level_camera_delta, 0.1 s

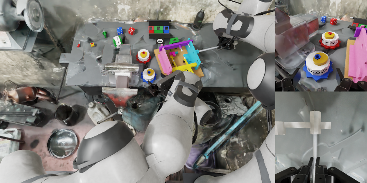R 437 838 619, -2 99 11, 27 11 -96, 8. L 94 869 439, -46 52 72, 85 0 53, 74. Camera 922, 1 92 39, 100 -1 0

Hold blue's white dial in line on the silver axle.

R500500500500500500492 L500501499499499500499
